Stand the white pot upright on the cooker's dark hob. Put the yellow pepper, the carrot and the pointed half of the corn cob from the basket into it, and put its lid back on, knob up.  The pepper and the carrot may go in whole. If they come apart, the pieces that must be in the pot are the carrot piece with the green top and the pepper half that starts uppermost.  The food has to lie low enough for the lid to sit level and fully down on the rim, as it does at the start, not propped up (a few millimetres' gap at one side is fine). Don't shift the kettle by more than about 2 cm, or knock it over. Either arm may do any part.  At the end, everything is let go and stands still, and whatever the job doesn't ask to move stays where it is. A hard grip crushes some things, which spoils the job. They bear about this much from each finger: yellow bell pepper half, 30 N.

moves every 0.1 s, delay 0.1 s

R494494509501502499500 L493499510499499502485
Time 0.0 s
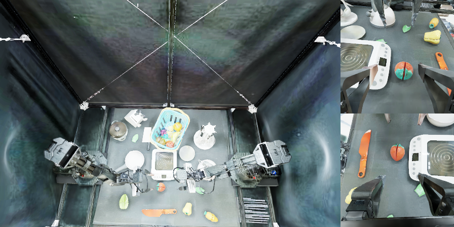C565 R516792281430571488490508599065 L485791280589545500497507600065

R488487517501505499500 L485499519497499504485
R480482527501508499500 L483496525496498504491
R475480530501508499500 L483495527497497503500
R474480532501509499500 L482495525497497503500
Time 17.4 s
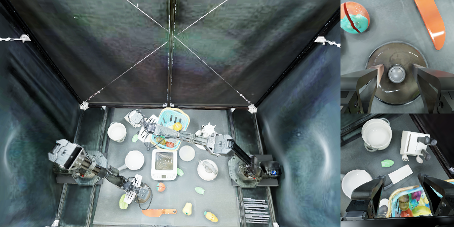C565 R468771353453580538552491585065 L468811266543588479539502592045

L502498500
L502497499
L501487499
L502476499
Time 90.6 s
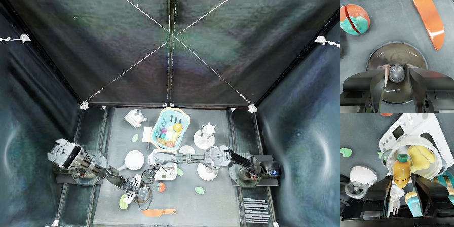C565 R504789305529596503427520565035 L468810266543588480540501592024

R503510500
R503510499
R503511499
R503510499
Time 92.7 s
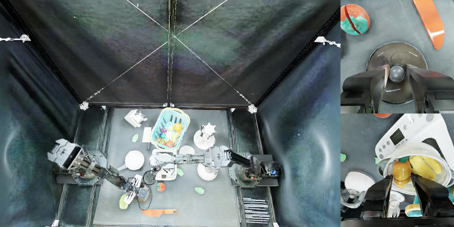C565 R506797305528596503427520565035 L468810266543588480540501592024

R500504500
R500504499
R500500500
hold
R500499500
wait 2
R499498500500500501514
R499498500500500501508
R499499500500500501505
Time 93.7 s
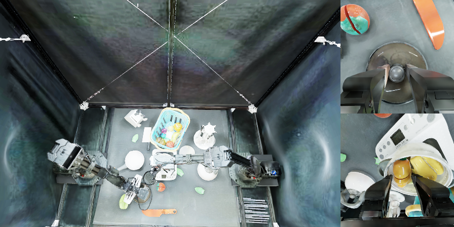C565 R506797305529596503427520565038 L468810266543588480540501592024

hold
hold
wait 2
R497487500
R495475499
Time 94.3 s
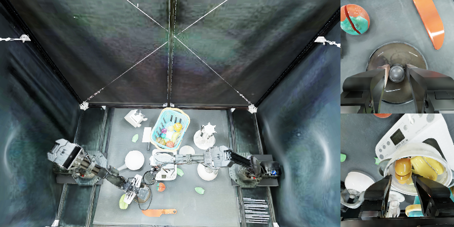C565 R506797305529596503427520565039 L468810266543588480540501592024

R495467500497501505500
R496464502495501510500
R501460507492503517500 L500492500
R506459513490504521500 L500484500
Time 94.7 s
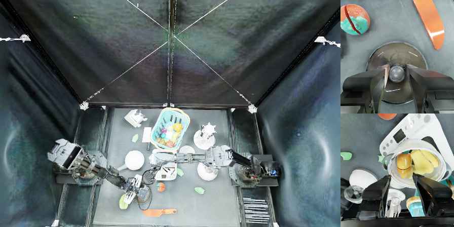C565 R505790304524597499427519565042 L468810266543588480540501592024

R511463515489504522500 L502475501500498499490
R513466515489504523500 L505469501499497498490
R513470513490504521500 L508463506499494498490
R512474512491503519500 L510461511500491499490
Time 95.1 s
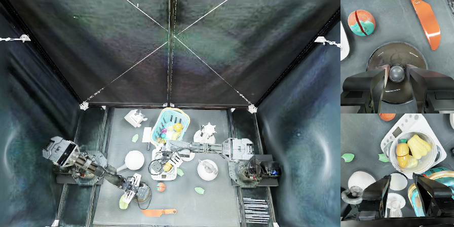C565 R509780309500599486426510567042 L468803267543588481538501593024

R510479510492503515500 L512463513500490499490
R509480509493503515500 L515467519500490499490
R510480509493503515500 L519468525500490498490
R511480510492503515500 L520469528499489498490
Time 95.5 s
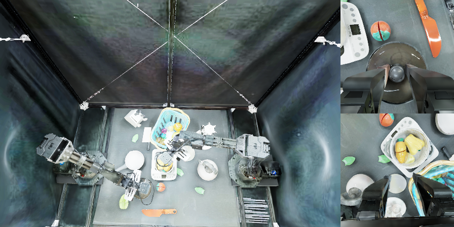C565 R513774312482595476427503569042 L471792273545589487527501596024

R511480512492503515500 L521474530499489499490
R511481511492504515500 L523477532500490499490
R511482510492504515500 L523480532500490499490
R509483509493503514500 L522485531500490499490
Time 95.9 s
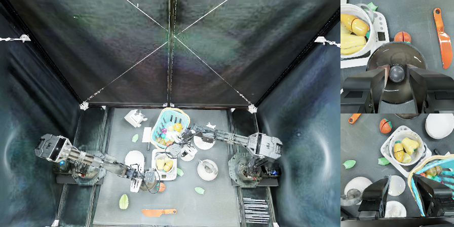C565 R517768316465588469429497571042 L478785284546588492513502599024

R508487508494503511500 L519491527500492499490
R506489506495503509500 L517494523500494499490
R505491504496502507500 L515495518500495499490
R504492503497501506500 L512496514500496499490
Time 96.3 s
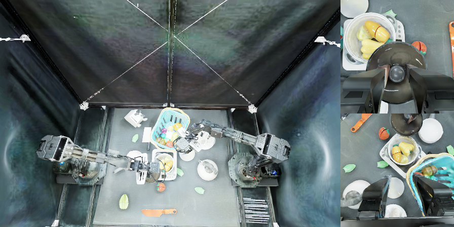C565 R519764318454581464432494573042 L483782293547588497503502600024

R502494502498501504500 L509497509
R501497502 L508498508500498499490
R500498501 L508498507501498499490
L508499508
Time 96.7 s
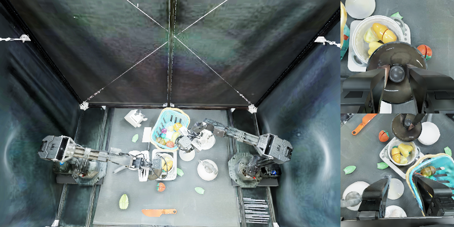C565 R520763319451579463433493574042 L485782296547588499500502600024

R500498500 L509499508500498499490
R500498501 L509499508500497499490
R500498500 L508500508
L506499505
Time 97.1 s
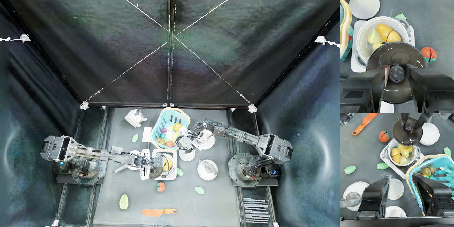C565 R520763318450578463433492574042 L487783298547588500498501600024

L505497503
L505496501
L505496501
L505497501
L504497501
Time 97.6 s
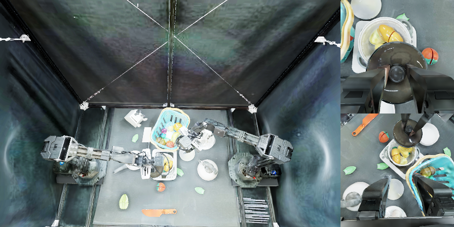C565 R520763319450578463433492574042 L487783299547588500497501600024

L503497501
L502498501
hold
hold
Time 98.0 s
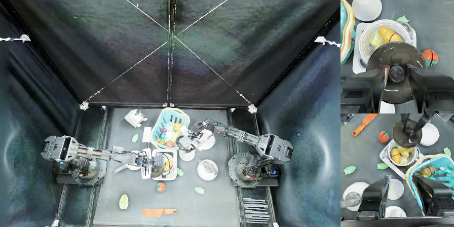C565 R520763319450578463433492574042 L488783299548588500496501600024

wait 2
L511501505
L520502510
L517502510
L516502509
L515502507
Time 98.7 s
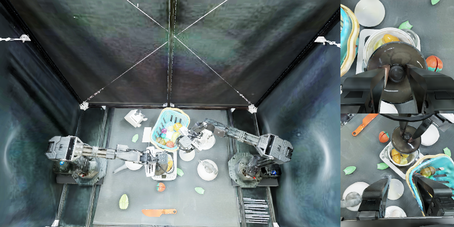C565 R520763319450578463433492574042 L493783302548588501497501600024

L515502507
L513501506
L511500505
L506500503
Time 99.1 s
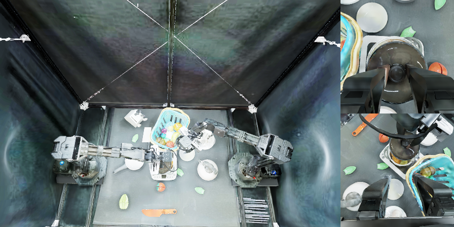C565 R520763319450578463433492574042 L498784305548588501497501600024

L504501503
L505502503
L506503504
L506503504
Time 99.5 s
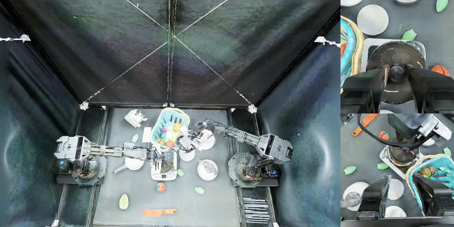C565 R520763319450578463433492574042 L500785306548588501497501600024

L504502502
L502500501
hold
hold
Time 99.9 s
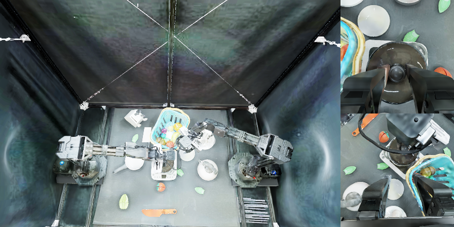C565 R520763319450578463433492574042 L502786307548588501497501600024

hold
hold
L500498500
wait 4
L500499499
L500500498
L500501497
L500503496
L499505496
L499507496
L498507497
L497507497
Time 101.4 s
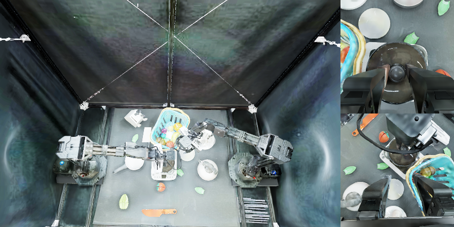C565 R520763319450578463433492574042 L503785307549587501496501600024

L496508497
L496508497
L496508497
L496506497
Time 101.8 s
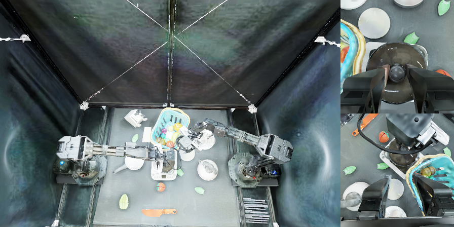C565 R520763319450578463433492574042 L503786307549587501496501600024

L497504497
L499502499
hold
hold
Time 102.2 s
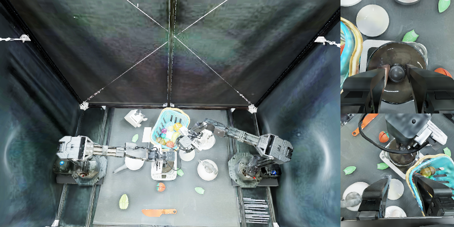C565 R520763319450578463433492574042 L502787306548588501496501600024

hold
hold
L500500499500499500521
L500500500500499500521
L500500500500500500514
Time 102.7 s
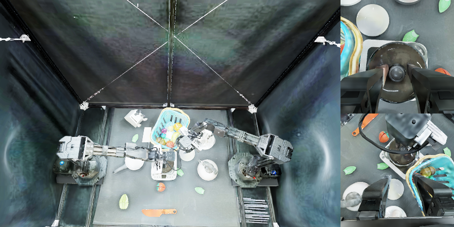C565 R520763319450578463433492574042 L502787306548588501496501600036

hold
hold
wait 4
L499490499
L498480500
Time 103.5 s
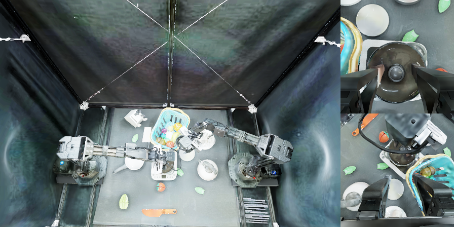C565 R520763319450578463433492574042 L502787306548588501496501600043

L487469500
L477461499
L465461499
L458467499
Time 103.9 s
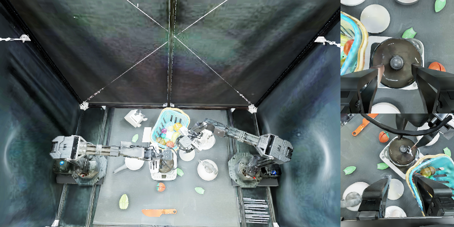C565 R520763319450578463433492574042 L496779306547588501496501600043

L464475498
L471482499
L484491499
L493496499
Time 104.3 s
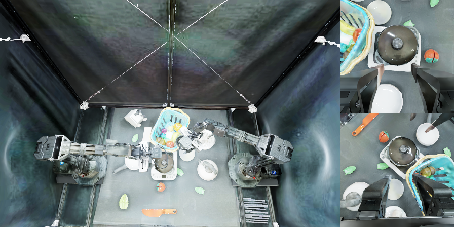C565 R520763319450578463433492574042 L484771306548588501495501600043

L497499499
L498499499
L499499499
hold
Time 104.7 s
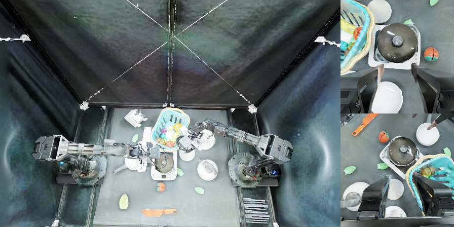C565 R520763319450578463433492574042 L483770306548588501495501600043

hold
hold
hold
hold
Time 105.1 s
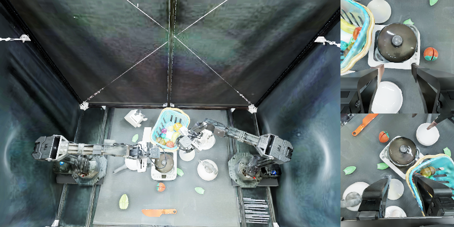C565 R520763319450578463433492574042 L483770306548588501496501600043

hold
hold
hold
hold
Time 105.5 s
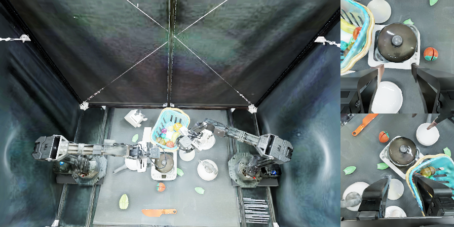C565 R520763319450578463433492574042 L483770306548588501496501600043

hold
hold
hold
hold
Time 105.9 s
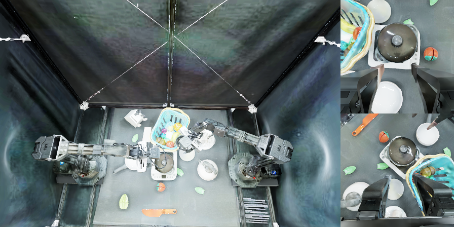C565 R520763319450578463433492574042 L483770306548588501496501600043

done
